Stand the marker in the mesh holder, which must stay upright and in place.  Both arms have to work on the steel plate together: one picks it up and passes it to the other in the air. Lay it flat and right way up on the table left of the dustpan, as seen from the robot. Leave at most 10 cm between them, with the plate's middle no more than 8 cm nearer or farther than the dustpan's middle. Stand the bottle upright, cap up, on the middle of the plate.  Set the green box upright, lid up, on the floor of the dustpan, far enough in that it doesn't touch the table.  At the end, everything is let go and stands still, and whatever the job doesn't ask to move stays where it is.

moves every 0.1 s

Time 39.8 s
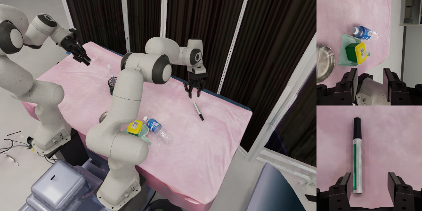C549 R550766498506590458404494473042e481657438 L399709510573551454543414473030e344622433

R515523509501502493500
R509517508502502494500
R506507509502502495500
R505499509502502496500
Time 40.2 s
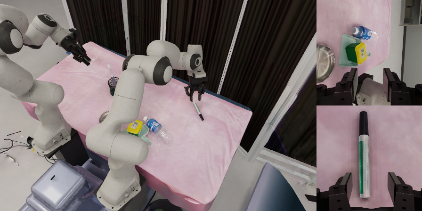C549 R552773497508590457404495473042e482661440 L399709511573551454543414473030e344622433

R504495509502502496500
R504494509502502496500
R504494509502502496500
R504494508502502496500
R504495508502502496500
R504495508502502496500
R504495508502502496500
R503495508502502496500
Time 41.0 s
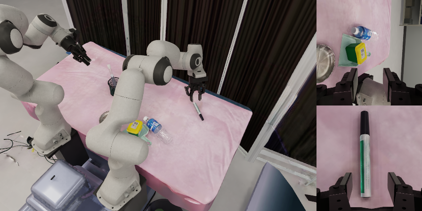C549 R553772498508590457404496473042e482661440 L399709511573551454543414473030e344622433

R503495508502502496500
R503495507502502497500
R502496506501502497500
R502497506501501497500
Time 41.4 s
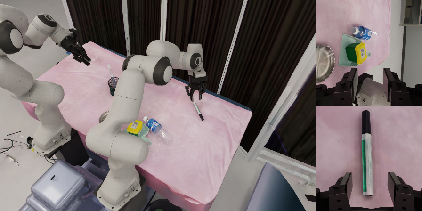C549 R553772498509590458404497474042e482661440 L399709510573551454543414473030e344622433

R501497505
R501497505
R501497505
R501497505
R501497505
R501497505
R500497505
R500498504
R500499502
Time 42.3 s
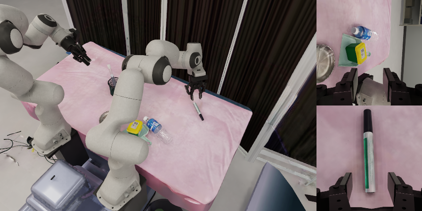C549 R553771500511590458403500474042e481661441 L399709510573551454543414473030e344622433

hold
hold
hold
hold
hold
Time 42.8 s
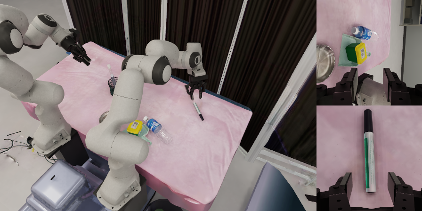C549 R554771500511590458403500474042e481661441 L399709510573551454543414473030e344622433

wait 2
R500506499
R500511498
R500521495500499501500
R500529493500498501500
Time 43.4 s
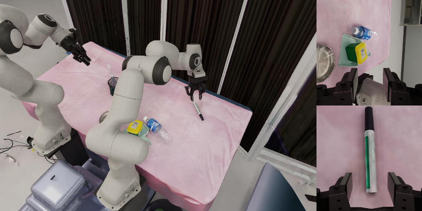C549 R554774500512590458404500473042e481662441 L399709510573551454543414473030e344622433

R499531492
R499529491
R499520491
R499512493
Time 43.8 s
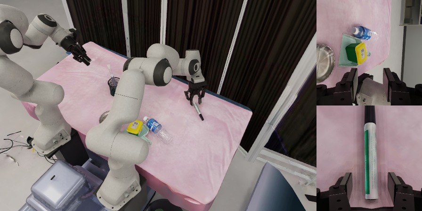C549 R554783498512590458404500472042e482666443 L399709510573551454543414473030e344622433

R499505495
R499501496
R498500496
R498499496
R498499496
R498499496
R498499496
R498499496
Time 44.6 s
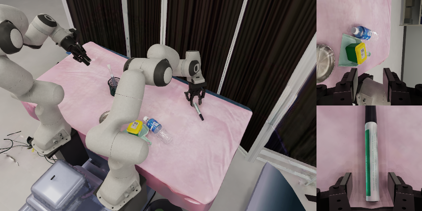C549 R554784498513590458404500472042e482667443 L399709510573551454543414473030e344622433

R498499496
R497499497
R496499498
R495498499
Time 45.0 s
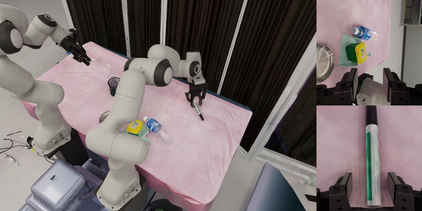C549 R555784497512590458404500473042e483666443 L399709510573551454543414473030e344622433

R495497500
R495497500
R495497500
R495496500501499502500
R494496501
R494496501502498502460
R494497500501498502460
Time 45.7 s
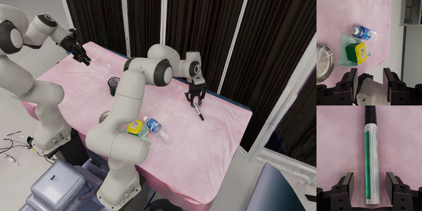C549 R554784497512590459404500472034e483666443 L399709510573551454543414473030e344622433

R495497500501499502462
R495497499501499502471
R496497500501499502480
R496498499501499502485
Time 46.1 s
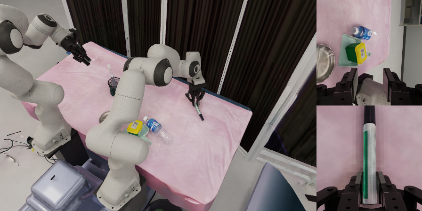C549 R554784497512590459404500472016e483665443 L399709511573551454543414473030e344622433

R497491499500499502485
R497484500500499501485
R497466500
R497450499
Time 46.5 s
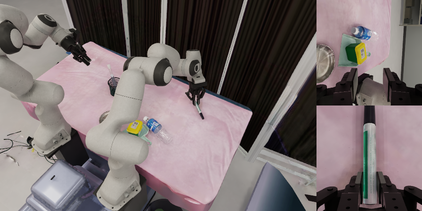C549 R555780498513591460404501472016e482663442 L399709511573551454543414473030e344622433

R492437497500498503490
R487430496500497504490
R473433498503494508490
R460439500506492511490
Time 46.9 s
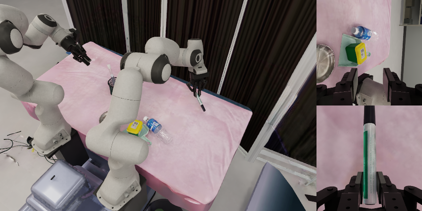C549 R553762500511593465404501470016e480654436 L399709511573551454543414473030e344622433

R440451504510489516490
R425460507514487520490
R415467509517485523490
R412471511520484523490
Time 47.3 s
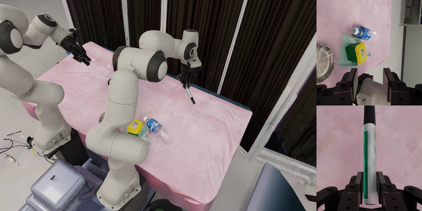C549 R534751506498598479409489459016e476642427 L399709511573551454543414473030e344622433

R412473511522483524490
R412473510523483524490
R413473510523483524490
R414473510523483523490
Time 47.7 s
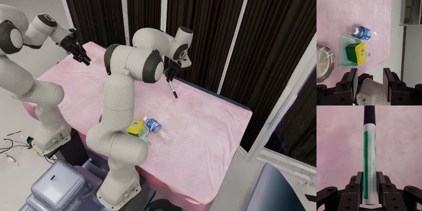C549 R508744513476597500421480442016e472634417 L399709511573551454543414473030e344622433

R415473511523483522490
R416473512524483522490
R416473513524483522490
R417473514524484522490
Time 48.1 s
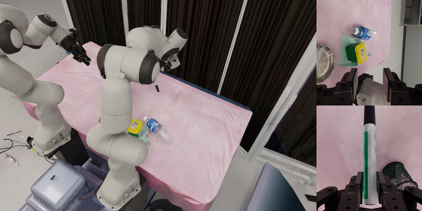C549 R483736519453587516436479426016e468630411 L399709511573551454543414473030e344622433

R417473514524484522490
R417473515524484522490
R417473514524483522490
R416472514524482523490
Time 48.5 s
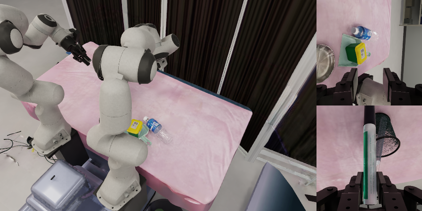C549 R458730526433569527452486413016e466629410 L399709511573551454543414473030e344622433

R418471513523482523490
R419472515523483523490
R439491512518486518490
R458509510513490514490
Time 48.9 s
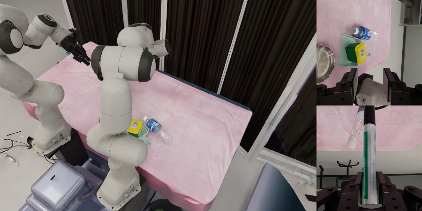C549 R436724530418550528466497406016e465630412 L399709510573551454543414473030e344622433

R478520507508493509490
R489523506505495507490
R493516506504496505490
R494509507503497505490
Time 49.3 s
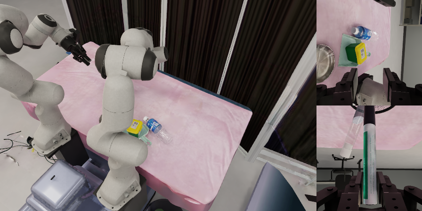C549 R433732530415546527469499405016e466632416 L399709510573551454543414473030e344622433

R495501508503498504490
R495496508503498504490
R495495508503498504490
R495495508503498504490
R495495507503498504490
R495495507503498504490
R495496507503498504490
R495496507503498504490
R495496507503498504490
R495496506503498503490
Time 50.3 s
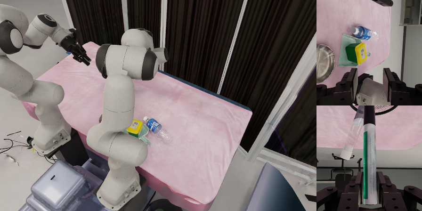C549 R433732530415545527469499405016e467633417 L399709510573551454543414473030e344622433

R495496506503498503490
R495496505502498503490
R495497505502498503490
R495497504502498503490
R495497504502498503490
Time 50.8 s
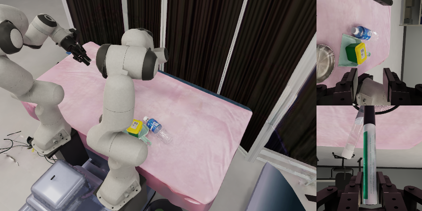C549 R433732531415545527469500405016e467633417 L399709510573551454543414473030e344622433

R495497504501498503490
R495497504501498503490
R495496504501498503490
R495496504501498503490
R495496504501498503490
R495497504501498503490
R495497503501498503490
R496498503501498503490
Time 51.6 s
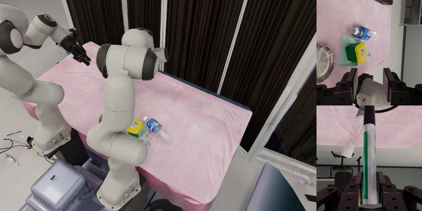C549 R433732531415544527470500405016e467633418 L399709510573551454543414473030e344622433

R496498503501499502490
R497498503
R497497502
R497497502
R497498502
R497498502
R497498502
R497498502
R497498502
R497498502
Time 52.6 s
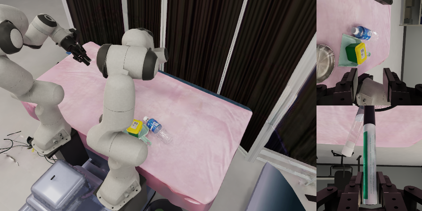C549 R432732531414543527470500405016e467634418 L399709511573551454543414473030e344622433

R498499502
hold
hold
hold
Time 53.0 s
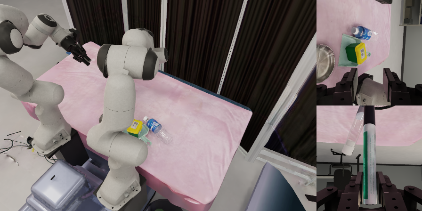C549 R432732532414543527471500404016e467634419 L399709511573551454543414473030e344622433

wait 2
R500502499
R500504499
R500510499500500498490
R500516499499500497490
R501525500499500496490
R501532500499500496490
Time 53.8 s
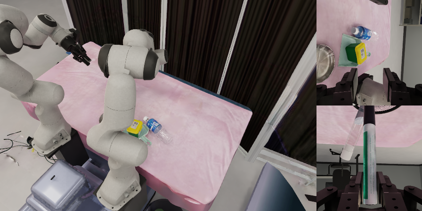C549 R432735531413543526471500404016e468635420 L399709511573551454543414473030e344622433

R501540501499500496490
R501544502499500496490
R500546503500500496490
R500545504500501496490
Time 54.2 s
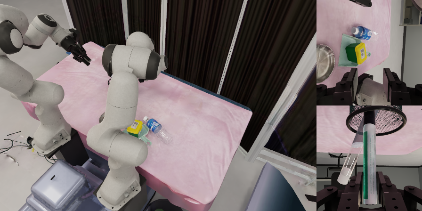C549 R432746530413543525472500404016e470639425 L399709511573551454543414473030e344622433

R500541505500501496490
R500536506500501497490
R500528506500501497490
R500521506501501497490
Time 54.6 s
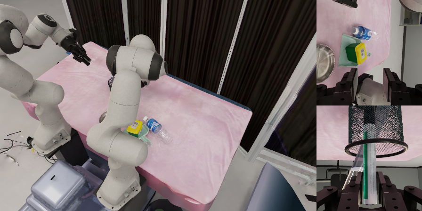C549 R432755530413543525472499404016e472644430 L399709511573551454543414473030e344622433

R500514506501502496490
R500508505500502496490
R500506504500502496525
R500505504500501496525
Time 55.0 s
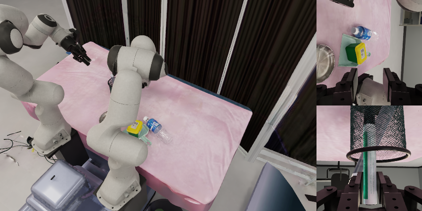C549 R432757531413543525472500404020e473645431 L399709511573551454543414473030e344622433

R500505503500501496524
R500505503500501496515
R499505502500501496507
R499505502500501496500
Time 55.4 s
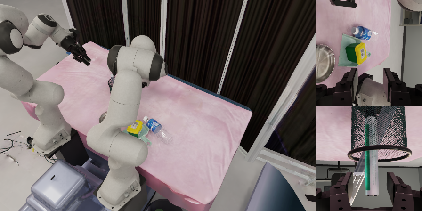C549 R432757531413543525472500404040e472645431 L399709510573551454543414473030e344622433

R499506502500501496500
R500506502499501496500
R500506502499501496500
R500506502499501496500
R500506502499501496500
R500506502499501496500
R500505501499501497500
R500504500
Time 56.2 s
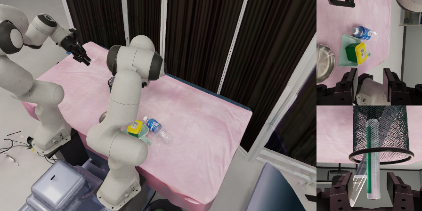C549 R431758532414545526472501404040e472645431 L399709511573551454543414473030e344622433

R501502500
R502502500
R502501499
R502501499
R502501499
R502501499
R502501499
R502501499
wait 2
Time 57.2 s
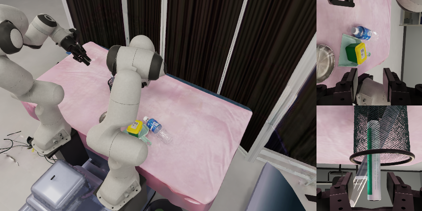C549 R432758532415545526471501404040e472645431 L399709511573551454543414473030e344622433

hold
hold
hold
hold
